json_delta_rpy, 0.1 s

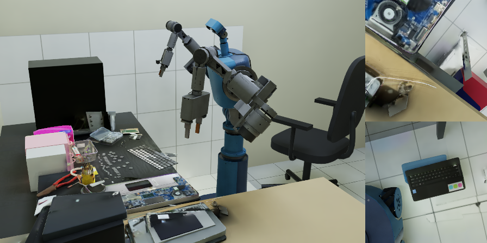R 324 -487 259, 36 7 -93, -6 -99 -9, 68. L 332 493 259, 10 1 -99, -68 -73 -7, 68. Base. Camera 623 1876 819, -17 -92 -34, -98 18 0

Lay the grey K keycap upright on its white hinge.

{"base": {"forward": 5.0, "left": -1.9, "turn_left": -0.6}}
